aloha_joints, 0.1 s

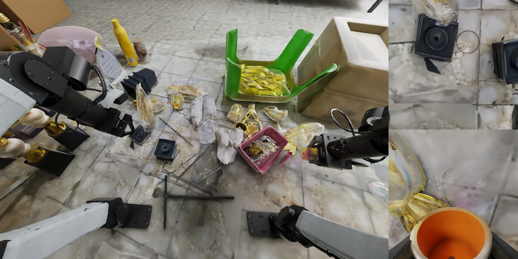R joints -35 81 55 -55 -5 63, 226 -411 86, 19 -2 -98, -97 13 -20, 54. L joints 4 76 75 -76 4 19, 257 275 190, 22 -6 -97, -26 -96 0, 97. Camera 53 4 541, 50 5 -87, 5 -100 -2
[0.070, 1.331, 1.316, -1.335, 0.073, 0.327, 0.99, -0.619, 1.406, 0.965, -0.956, -0.095, 1.096, 0.55]

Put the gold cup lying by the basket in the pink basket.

[0.114, 1.318, 1.327, -1.346, 0.100, 0.376, 1.00, -0.626, 1.368, 0.999, -1.024, -0.096, 1.089, 0.52]
